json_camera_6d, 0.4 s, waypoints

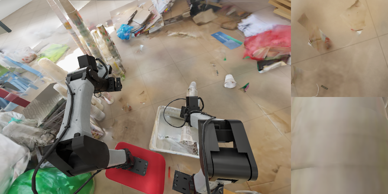R 283 98 738, 29 2 96, 94 18 -29, 66. L -183 -54 631, 16 4 99, 98 -8 -15, 98. Camera 948, -17 -49 -86
{"right": {"position": [0.283, 0.098, 0.738], "rotation": [0.173, -0.984, -0.037, 0.941, 0.176, -0.289], "gripper": 0.066}, "left": {"position": [-0.183, -0.054, 0.631], "rotation": [-0.074, -0.996, 0.049, 0.985, -0.081, -0.154], "gripper": 0.098}}

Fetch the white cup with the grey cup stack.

{"right": {"position": [0.433, 0.123, 0.684], "rotation": [0.186, -0.979, -0.084, 0.932, 0.203, -0.300], "gripper": 0.025}, "left": {"position": [-0.183, -0.054, 0.631], "rotation": [-0.074, -0.996, 0.048, 0.985, -0.081, -0.154], "gripper": 0.098}}
